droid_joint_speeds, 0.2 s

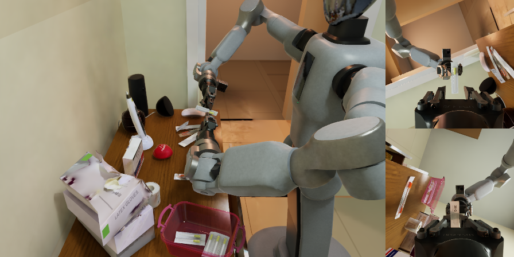R joints -131 -33 62 106 -49 22 52, 381 -49 184, -1 99 -11, -34 10 93, 17. L joints -35 -26 104 -104 52 -23 -51, 397 27 193, -1 -100 -3, 38 2 -92, 37. Camera 429 884 665, 1 -86 -51, -100 -1 0

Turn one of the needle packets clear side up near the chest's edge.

[-0.42, -0.09, 0.17, -0.06, 0.03, -0.38, 0.37, 1.00, 0.06, -0.04, -0.03, 0.02, -0.07, 0.06, -0.05, 0.64]
